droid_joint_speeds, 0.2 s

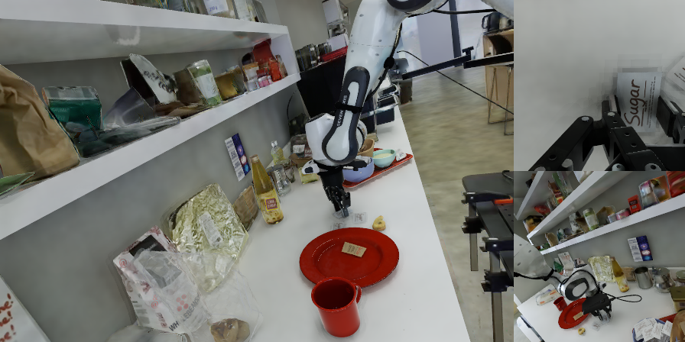R joints -23 41 6 -115 -12 155 -50, 561 -167 14, -1 -1 -100, -66 75 0, 38. Camera 332 716 525, 47 -83 -29, -87 -38 -31

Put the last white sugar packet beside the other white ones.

[0.03, 0.00, -0.03, 0.00, 0.04, 0.01, -0.03, 0.72]
